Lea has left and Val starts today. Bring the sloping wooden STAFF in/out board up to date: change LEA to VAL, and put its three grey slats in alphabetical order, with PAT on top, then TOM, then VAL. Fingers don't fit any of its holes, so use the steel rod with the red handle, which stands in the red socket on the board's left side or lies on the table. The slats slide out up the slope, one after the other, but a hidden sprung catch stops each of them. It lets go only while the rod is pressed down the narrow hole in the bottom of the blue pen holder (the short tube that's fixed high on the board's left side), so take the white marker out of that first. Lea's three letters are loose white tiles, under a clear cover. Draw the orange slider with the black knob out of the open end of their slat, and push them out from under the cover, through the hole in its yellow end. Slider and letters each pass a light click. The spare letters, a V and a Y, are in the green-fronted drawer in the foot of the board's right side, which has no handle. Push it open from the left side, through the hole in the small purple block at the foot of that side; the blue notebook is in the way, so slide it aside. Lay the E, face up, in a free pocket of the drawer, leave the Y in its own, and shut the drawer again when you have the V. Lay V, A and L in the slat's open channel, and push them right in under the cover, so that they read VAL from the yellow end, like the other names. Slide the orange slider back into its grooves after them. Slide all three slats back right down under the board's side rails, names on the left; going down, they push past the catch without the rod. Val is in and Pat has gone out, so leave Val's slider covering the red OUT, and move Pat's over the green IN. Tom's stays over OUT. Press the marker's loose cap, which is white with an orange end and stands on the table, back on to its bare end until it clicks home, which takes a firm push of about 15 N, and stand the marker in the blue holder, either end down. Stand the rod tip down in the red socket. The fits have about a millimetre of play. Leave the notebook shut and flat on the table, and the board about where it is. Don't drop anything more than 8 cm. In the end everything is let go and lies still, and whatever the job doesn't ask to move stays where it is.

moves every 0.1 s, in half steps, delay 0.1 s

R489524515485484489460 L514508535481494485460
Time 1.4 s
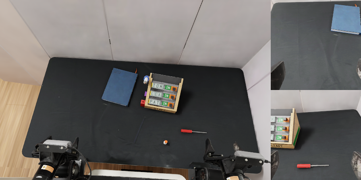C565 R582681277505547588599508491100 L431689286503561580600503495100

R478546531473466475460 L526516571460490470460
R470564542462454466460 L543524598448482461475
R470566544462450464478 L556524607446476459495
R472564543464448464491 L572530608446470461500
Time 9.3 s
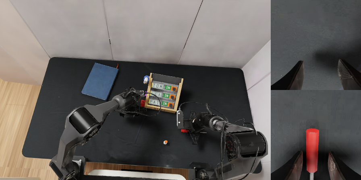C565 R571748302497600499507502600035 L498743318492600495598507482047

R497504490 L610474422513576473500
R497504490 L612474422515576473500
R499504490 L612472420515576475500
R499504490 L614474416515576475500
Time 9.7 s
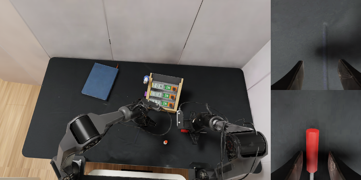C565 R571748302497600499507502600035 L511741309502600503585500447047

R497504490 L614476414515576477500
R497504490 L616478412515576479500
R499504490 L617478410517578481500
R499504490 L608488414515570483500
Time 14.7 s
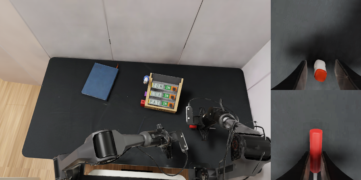C565 R581743306497600498508502600013 L542749286522597510524504403038

L500500500500500502462
L500500500500500502478
L500498500500500502484
L500498500500500502484
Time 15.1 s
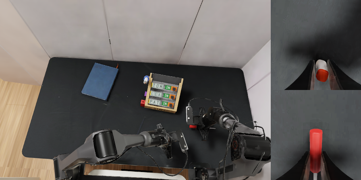C565 R581743306497600498508502600013 L542750286521597509524504403017

L498498500500502500484
L492464504
L488428509504502500490
L460396532512504497490
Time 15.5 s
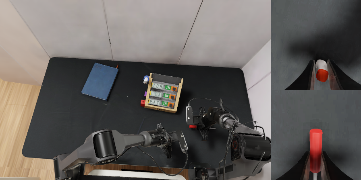C565 R581743306497600498508502600013 L541746287520597509523504403017

L437378555520508493490
L422376574527510489490
L418378580531510488490
R450488509500494500490 L422380582535510488490
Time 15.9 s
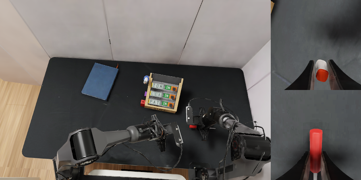C565 R581743306497600498508502600014 L530726297526594520520515403017

R399478515498488500490 L428378582537510486490
R361478517498486502490 L432378588541508488490
R351484516498486502490 L437378591543506488490
R348496510498488502490 L443380601546504490490
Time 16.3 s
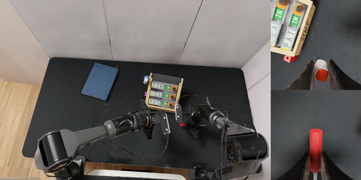C565 R559741309497600497497503600014 L518703315534585541518537409017

R348502508500488500490 L448384609548504492490
R348504504502488500490 L457404606544502498490
R350504504502488500490 L469418604540502500490
R386520504504492498490 L482442583530502500490
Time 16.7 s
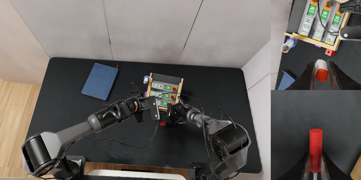C565 R536741310496600496491503599014 L511691331534575556517554418017

R424536504504496498490 L489458565522502501490
R464536502 L498476538514502499490
R484528505 L503488520508502498490
R490512509506498502490 L506492508
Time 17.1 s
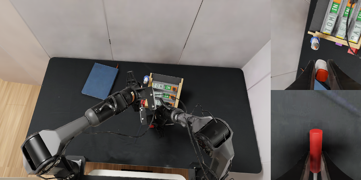C565 R528747309499600495489505599014 L509686338533571562516561422017

R492502508506498504490 L508492506
R492500506 L506492504
R494500506 L506492504
R494500504 L506494504
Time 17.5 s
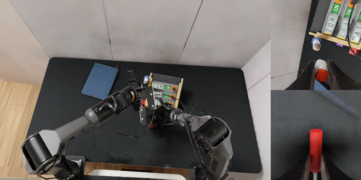C565 R528748309498600496489504599014 L509686339534570563516561423017

R494500504 L504496504
R496500502
hold
hold
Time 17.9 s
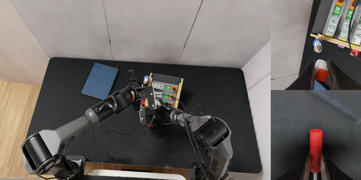C565 R527748310498600497489503599014 L510685339534569563517562423017

hold
hold
R500498500500500500528
R500498500500500500528
R500498500500500500520
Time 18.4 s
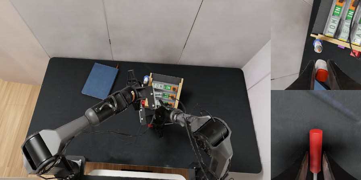C565 R527748310498600497489503599037 L510685339535569563517562423017

hold
hold
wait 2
R506466502500504500500
R512432501500508500500
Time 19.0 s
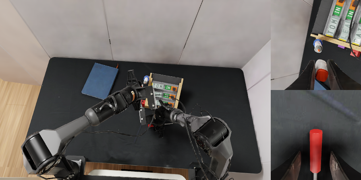C565 R527747310497600498489502599040 L510685339535569563517562423017

R544418500500532504500 L514504503
R576420498498554506500 L529506511
R598428497499572510500 L529514517
R606432493499578512500 L521520521
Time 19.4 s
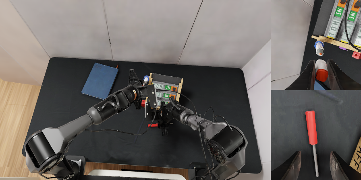C565 R539732311493600502516499599040 L513687342534569564517562423017

R606434489501580512500 L513528521
R604434489503580514500 L509530522
R601436487503580514500 L507530524
R599436487505580514500 L505532524
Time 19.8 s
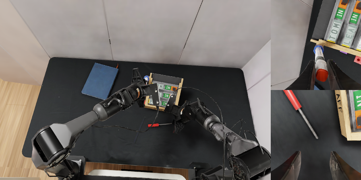C565 R555722311489599509552498585040 L515691345534569563516562423017

R597438485505580514500 L499536514496496504490
R597438483507580514500 L492538506494496506490
R595440481509580514500 L486540501492496508490
R593440481511578515500 L482552499491496511490
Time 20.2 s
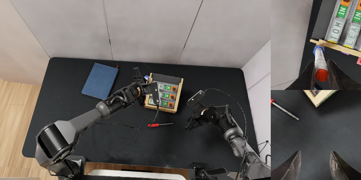C565 R572711309490597520584498554040 L515694347534570563516562423017

R581446480509570514500 L480562499489494515490
R571452480509562512500 L476574499487494517490
R551462485507548510500 L472584497483492519490
R538468492507536510500 L468596498481492523490
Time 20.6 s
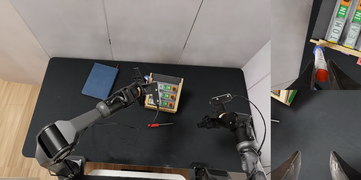C565 R585703306494596528598500521040 L515694347534570563517562423017

R518478499504522508500 L462606496479492525490
R506486502502512506500 L458614494477492527490
R500490502500506504500 L454624492475490529490
R498492502 L450630493474490531490
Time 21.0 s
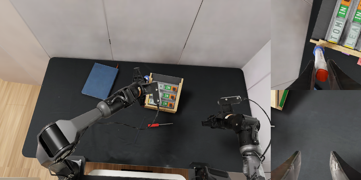C565 R588702305495595530599501514040 L515695347533570563516562423017

R498492502 L448634493474488533490
R498492502 L443646491472488536490
R498494502 L443644491472488534490
R498496502 L441642491472488534490
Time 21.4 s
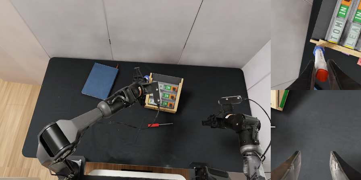C565 R587701305494595530599502513040 L515695348533570563516562423017

L441642491472490534490
L441642489472490534490
L441644489472490534490
L441642491472490534490
L441640491472490534490
L441640491472490534490
L441642489472490534490
L452610492475492527490
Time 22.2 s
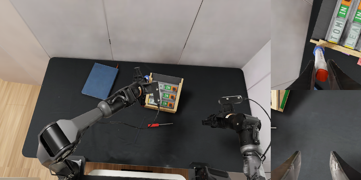C565 R587701306494595530599503512040 L515695348533570564516562423017

L462578494479494519490
L472550495483496513490
L482526497486496507490
L490510499488498503490
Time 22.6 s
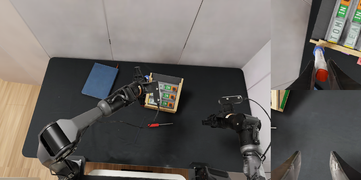C565 R587700306494595530599503512040 L515694348533571562515561422017

L498484500492498496490
L497474488494498498490
L497466474
L494458466
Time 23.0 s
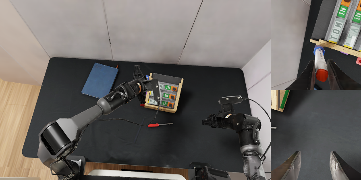C565 R587700306494595530599503512040 L515693348533573560516558420017

L490452462
L490450462
L490452462
L474456461494492496490
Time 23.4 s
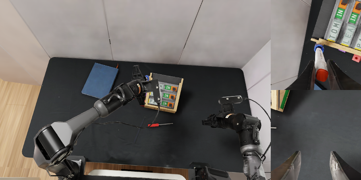C565 R587700306494595530599503512040 L514686343532573560516558420017

L458460462488486495490
L417494476476466491490
L381528490465448488490
L356554499459434486490
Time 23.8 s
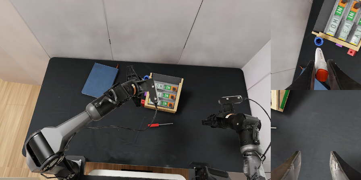C565 R587700306494595530599503512040 L504682341527577558530551419017

L350562500457430484490
L354560496459430484490
L357558491461430484490
L361558487463428484490
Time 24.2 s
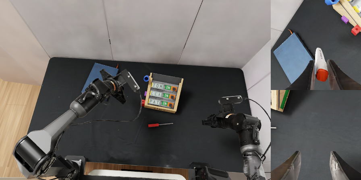C565 R587700306494595530599503512040 L475694343510588547568529432017

L363558485463428484490
L365560483465428484490
L365562481465428484490
L375562478469430484490
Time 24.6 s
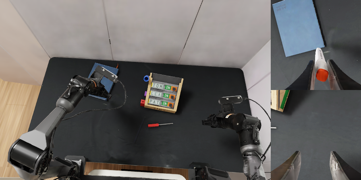C565 R587700306494595530599503512040 L454702343502594535589514458017

L385562478471434485490
L425566480477456489490
L461568482486474493490
L489556487492490494490
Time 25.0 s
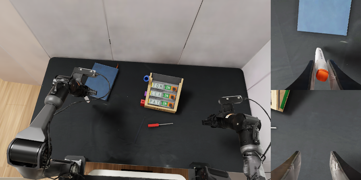C565 R587700306494595530599503512040 L437712341498597524599506484017

L502542494496496496490
L504524496
L504514494
L504508492
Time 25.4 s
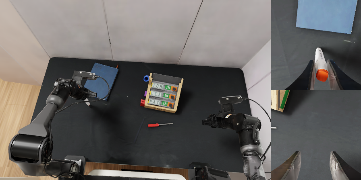C565 R587700306494595530599503512040 L438716341499597524599505485017

L504508492
L504508492
L504508492
L504506492
L502504496
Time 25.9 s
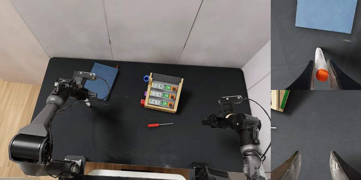C565 R587700306494595530599503512040 L438717340499597523599504485017

hold
hold
hold
L500508500
L500516500502498500490
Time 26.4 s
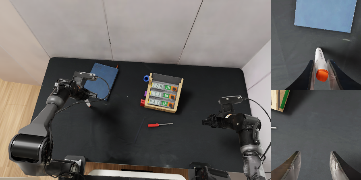C565 R587700306494595530599503512040 L438717340499597523599504485017

L500520500
L500520500
L500512502
L500506502
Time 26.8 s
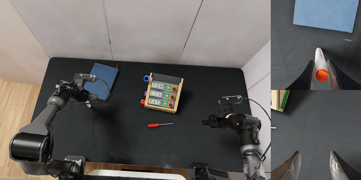C565 R587700306494595530599503512040 L438720340499597523599504486017

hold
hold
L500502502500500500528
L500502502500500500528
L500502502500502500521
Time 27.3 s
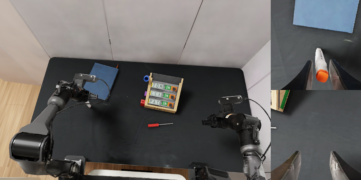C565 R587700306494595530599503512040 L438721340499597524599504486042

hold
hold
hold
hold
L500466498
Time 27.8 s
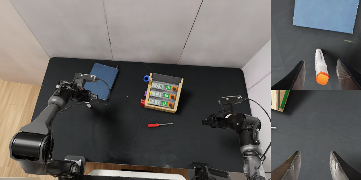C565 R587700306494595530599503512040 L438721340500597524599504486044

L500432498
L529416488495484490500
L559418477491470482500
L594450465485452473500
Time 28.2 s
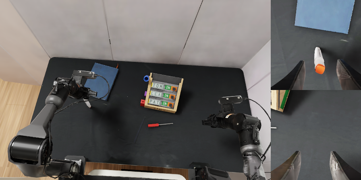C565 R587700306494595530599503512040 L441711340501598522600500492044

L618474458478442465500
L630500455474436461500
L634516457470436462500
L634536457466436462500
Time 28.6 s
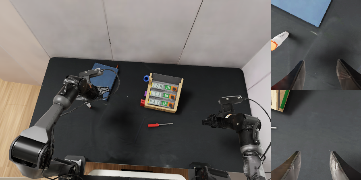C565 R587700306494595530599503512040 L464711332517598510593481531044

L636546461466436464500
L636554463466436466500
L634560461464436468500
L628564461462434470500
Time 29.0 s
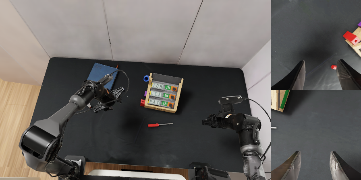C565 R587700306494595530599503512040 L484719326531595501575475561044

L626566461462434472500
L622564462465432476500
L622562464465432478500
L622558466467430478500
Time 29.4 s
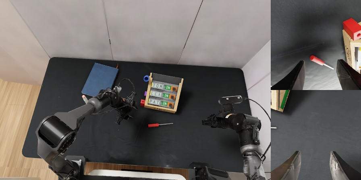C565 R587700306494595530599503512040 L507732319546589497539483591044

L622554466467430478500
L615542468471436479500
L609530470473442481500
L587512479481456483500
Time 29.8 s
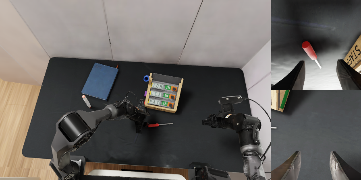C565 R587700306494595530599503512040 L522741313554584500507496600044

L569504484487468487500
L542498492494482492500
L524494497496492494500
L512492499
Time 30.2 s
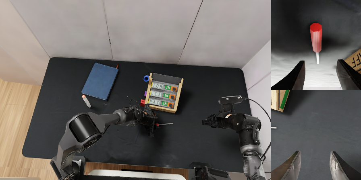C565 R587700306494595530599503512040 L530742312557582503493501600044

L510492499
L508494500
L508494498
L506494498
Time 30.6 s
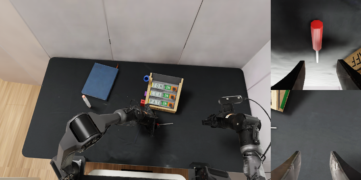C565 R587700306494595530599503512040 L531742312558581503492501600044

L504496498
L502498498
hold
hold
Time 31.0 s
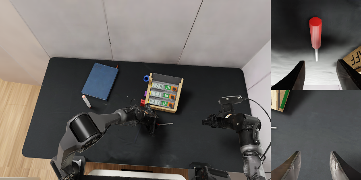C565 R587700306494595530599503512040 L531741312559581504492501600044

L498522492500502502490
L495542486500502502490
L493558486500502502495
L492564492
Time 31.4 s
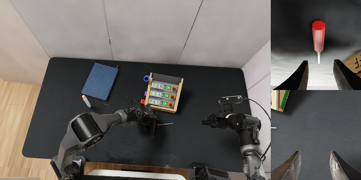C565 R587700306494595530599503512040 L531746310559581502494502600035

L492544498
L494524500
L494510500
L492508500
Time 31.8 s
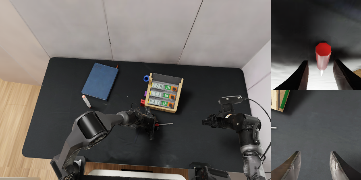C565 R587700306494595530599503512040 L531750310559581502494501600035

L492508498
L492508498
L494508498
L496504498
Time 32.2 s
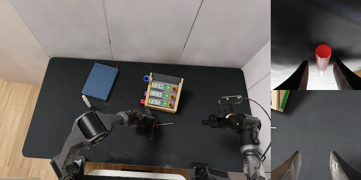C565 R587700306494595530599503512040 L531751310558581503494501600034

hold
hold
R472508538504506500500 L498502498500500500466
R444514573506512500500 L498502498500500500466
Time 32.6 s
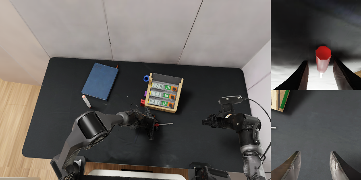C565 R586701306493595530599504511040 L530751311558581503493501600019

R425518600510518499500 L500468496500502500481
R422518610512522499500 L500434496500502500488
R417518608516524499500 L498418506514512501488
R415518607516524499500 L499414514528524503487
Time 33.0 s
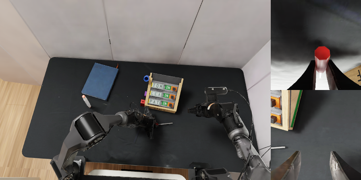C565 R570706324498594534600503499040 L529744311557582505496497600014

R413520603518524499500 L497430522544538506490
R411522603520524499500 L495442526555546509490
R419522590520520499500 L494450532561550511490
R426518580520518499500 L490452537565552511490
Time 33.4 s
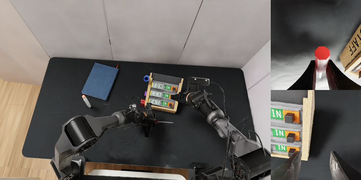C565 R558710338503592540599502487040 L528737314554583512518475595014

R447512561516512499500 L488452541565552511490
R460506546514510499500 L486448543565552513490
R477502527510504499500 L486446545565550513490
R489498515506500500500 L486446547565550513490
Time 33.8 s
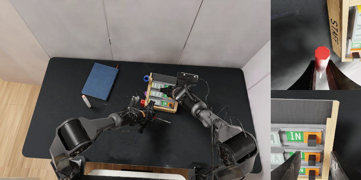C565 R550713345507589545598502480040 L525730320553581524550447568014

R496496508 L486444547565550515490
R498494508 L486444545565552515490
R498494506 L486442547567550515490
R498496506 L488442545567550517490
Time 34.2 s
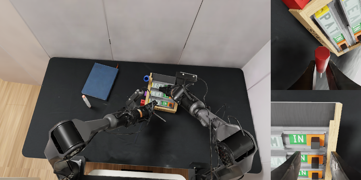C565 R550713346507589545598503480040 L523725325554578533569437536014

R498496504 L488440545567550517490
R498498504 L490438543567550517490
L490436541565550517490
L492436538565550517490
